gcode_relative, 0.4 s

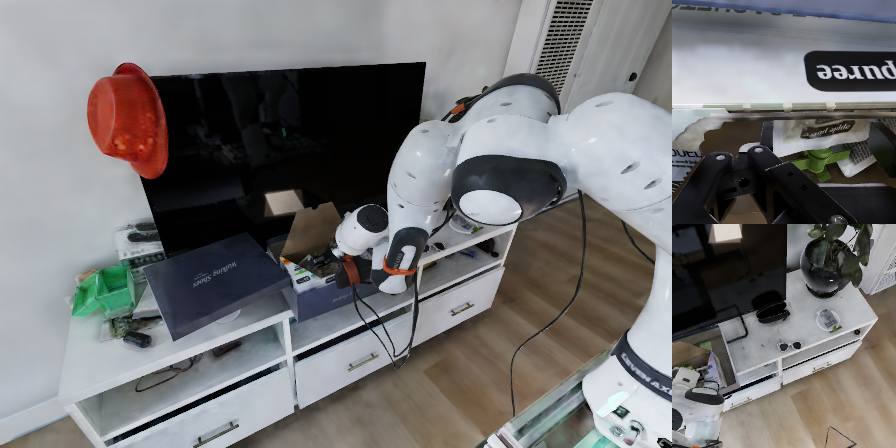R 661 272 594, 60 6 -80, -7 100 2, 70. Camera -40 615 1229, 74 -40 -53, -47 -88 1

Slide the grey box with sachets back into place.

G91 G1 X-7.1 Y0.0 Z22.3 A0.0 B0.0 C0.0 S70.0
